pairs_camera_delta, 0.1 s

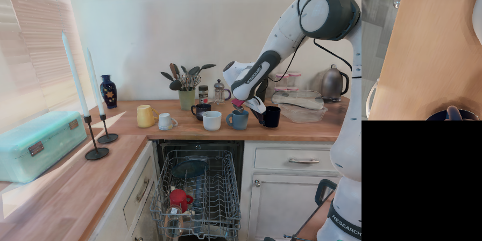R 415 -14 1021, 59 69 41, -21 -36 91, 12. Camera 473, -6 -92 -39

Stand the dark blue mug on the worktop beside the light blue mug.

position x=+1 y=+1 z=+2 rotation rx=+0.3 ry=+0.0 rz=-0.1 grip=-12
